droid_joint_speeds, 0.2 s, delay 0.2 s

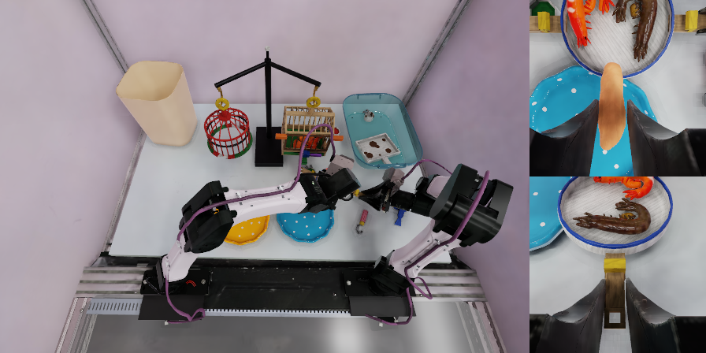R joints -34 104 46 -48 -73 -107, 276 -299 57, 47 84 -26, 87 -49 0, 17. L joints -68 124 100 -31 -26 -30, 252 -162 107, 61 -35 -71, -50 -87 -1, 25. Camera -123 9 849, 51 3 -86, 1 -100 -3

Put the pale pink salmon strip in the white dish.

[0.00, 0.00, 0.00, 0.00, 0.00, 0.00, 1.00, 0.15, 0.29, 0.32, 0.08, 0.19, 0.21, 1.00]
